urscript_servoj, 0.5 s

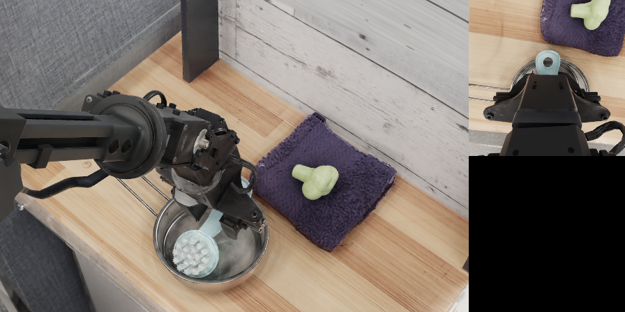R joints 11 7 41 -4 28 4, 283 50 32, 25 2 -97, 18 -98 3, 33. Camera 39 -194 600, 43 39 -81, 68 -74 0
servoj([0.2004, 0.1231, 0.7117, -0.0709, 0.4936, 0.0695])
rq_move(105)

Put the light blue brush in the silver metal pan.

servoj([0.1929, -0.0088, 0.6093, -0.0266, 0.8251, 0.0170])
rq_move(109)
